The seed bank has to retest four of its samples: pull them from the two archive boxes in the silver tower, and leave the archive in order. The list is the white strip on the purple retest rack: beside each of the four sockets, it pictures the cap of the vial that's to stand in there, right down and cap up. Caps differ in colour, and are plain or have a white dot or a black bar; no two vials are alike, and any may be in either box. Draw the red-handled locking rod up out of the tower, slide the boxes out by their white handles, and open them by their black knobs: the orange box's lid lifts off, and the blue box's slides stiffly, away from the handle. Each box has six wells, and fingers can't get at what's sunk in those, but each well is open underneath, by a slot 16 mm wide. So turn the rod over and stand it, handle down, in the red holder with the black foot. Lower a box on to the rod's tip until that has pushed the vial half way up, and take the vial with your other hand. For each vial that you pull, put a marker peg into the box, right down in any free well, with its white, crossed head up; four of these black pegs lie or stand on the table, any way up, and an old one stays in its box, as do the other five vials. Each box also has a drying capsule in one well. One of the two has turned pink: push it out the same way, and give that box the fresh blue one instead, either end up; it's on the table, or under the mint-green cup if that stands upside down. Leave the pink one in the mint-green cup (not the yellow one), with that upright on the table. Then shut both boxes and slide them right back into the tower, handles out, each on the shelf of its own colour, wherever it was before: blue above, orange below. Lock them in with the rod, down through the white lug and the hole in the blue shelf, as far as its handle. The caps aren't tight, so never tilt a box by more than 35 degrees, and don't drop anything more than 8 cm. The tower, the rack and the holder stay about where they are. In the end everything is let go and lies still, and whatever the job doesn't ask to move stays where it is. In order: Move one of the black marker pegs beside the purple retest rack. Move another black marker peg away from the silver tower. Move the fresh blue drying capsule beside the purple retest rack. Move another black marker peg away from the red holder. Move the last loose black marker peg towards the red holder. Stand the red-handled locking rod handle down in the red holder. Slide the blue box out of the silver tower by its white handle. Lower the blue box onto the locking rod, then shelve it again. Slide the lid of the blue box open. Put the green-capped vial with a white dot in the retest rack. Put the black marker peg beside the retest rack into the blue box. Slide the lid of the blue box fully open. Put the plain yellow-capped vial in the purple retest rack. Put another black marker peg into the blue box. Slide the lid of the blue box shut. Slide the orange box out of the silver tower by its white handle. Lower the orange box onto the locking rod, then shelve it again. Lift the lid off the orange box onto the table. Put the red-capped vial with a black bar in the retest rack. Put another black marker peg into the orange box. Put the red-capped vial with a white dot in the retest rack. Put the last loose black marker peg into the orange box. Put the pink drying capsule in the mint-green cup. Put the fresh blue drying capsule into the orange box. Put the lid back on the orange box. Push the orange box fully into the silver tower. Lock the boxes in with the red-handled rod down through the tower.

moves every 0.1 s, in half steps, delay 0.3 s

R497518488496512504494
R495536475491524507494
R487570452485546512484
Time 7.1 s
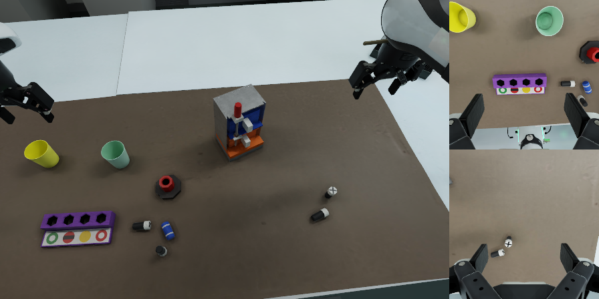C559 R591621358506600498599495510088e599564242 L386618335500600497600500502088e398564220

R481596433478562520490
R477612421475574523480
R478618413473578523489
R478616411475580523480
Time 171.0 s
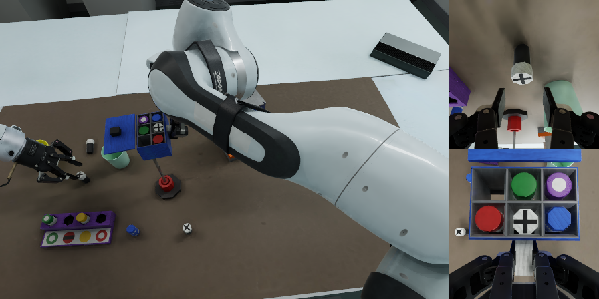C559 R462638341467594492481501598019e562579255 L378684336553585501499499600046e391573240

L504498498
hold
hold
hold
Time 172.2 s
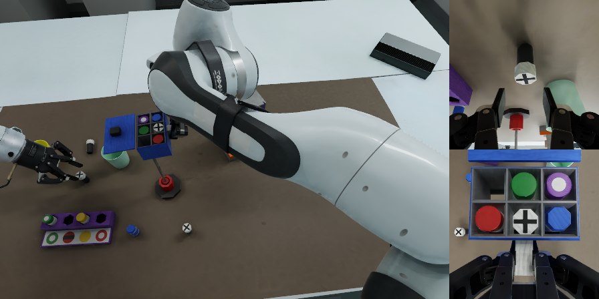C559 R462638341467594492481501598019e562579255 L379686335554584500500500600046e391573240

L495522507
L495516506
L498510504
L500506502
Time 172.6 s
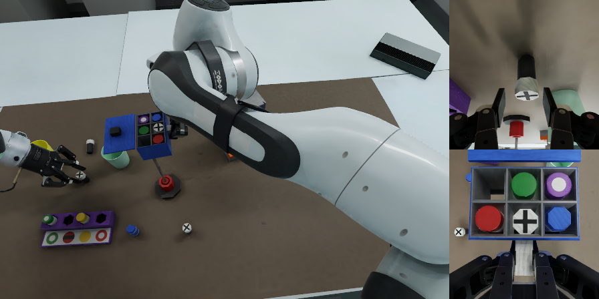C559 R462638341467594492481501598019e562579255 L379690335554584500500500600046e390574242

hold
L500500502500500500460
L500500502500500500460
L500500500500500500460
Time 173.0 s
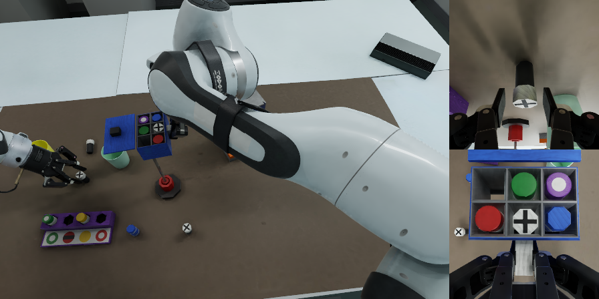C559 R462638341467594492481501598019e562579255 L378692335553585501499500600046e390575243

L500500500500500500472
L500500500500500500475
L500500500500500500475
L500500500500500500475
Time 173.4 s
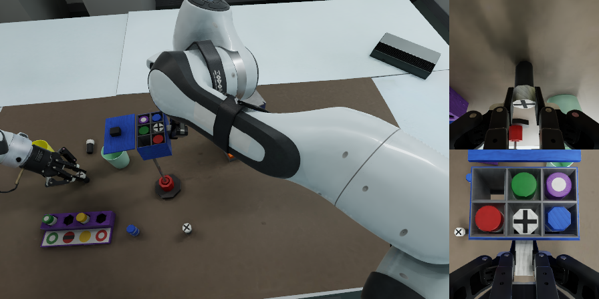C559 R462638341467594492481501598019e562579255 L378692335553585501499499600026e390575243

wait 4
L500478500
L500458500
L502426500
L507398495
L514356487496502502490
L514328479494502503490
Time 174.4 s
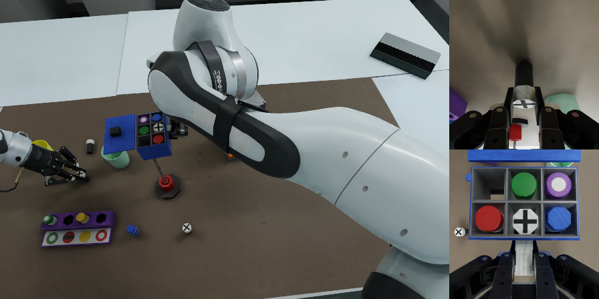C559 R462638341467594492481501598019e562579255 L378690337553585502500498600026e391574242

L517310476494502503490
L519306474496502504490
L517310472495502506490
L517316474495502506490
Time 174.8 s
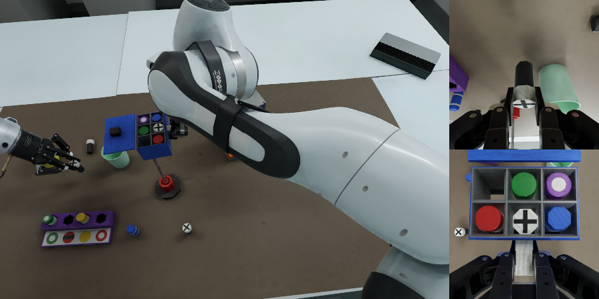C559 R462638341467594492481501598019e562579255 L381669338555584501501498600026e391571236

L519320474493502507490
L521324476493502507490
L543336475493504507490
L565348475493506507490
